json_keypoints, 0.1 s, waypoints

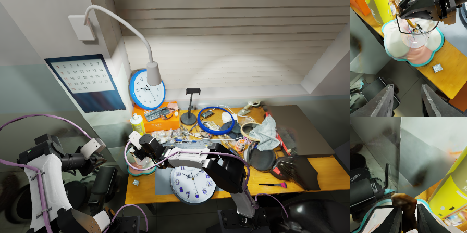R 337 209 141, 57 69 -44, 80 -59 12, 14. L 224 320 227, 42 -45 -79, -73 -69 1, 27. Camera -66 27 822, 65 -4 -76, -6 -100 0
{"right": {"points": [267.9, 126.7, 194.5, 323.0, 219.5, 139.4, 350.4, 199.3, 143.5]}, "left": {"points": [173.7, 374.1, 321.1, 206.9, 303.5, 226.9, 241.4, 335.9, 226.7]}}

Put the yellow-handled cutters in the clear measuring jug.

{"right": {"points": [268.2, 129.0, 194.8, 330.0, 218.8, 143.7, 345.9, 207.0, 146.0]}, "left": {"points": [174.4, 373.8, 321.5, 207.3, 303.3, 227.1, 241.7, 336.1, 226.5]}}
